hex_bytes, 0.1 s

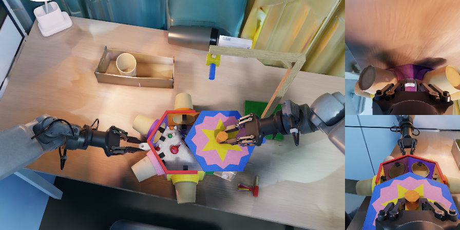R 149 958 358, -79 62 0, 0 0 100, 30. L -96 1037 357, 87 50 0, 0 0 100, 22. Camera 1089, 0 91 41, 100 0 0

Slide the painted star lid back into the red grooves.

7EF8088298098157EDFFF800800800800800800FFF
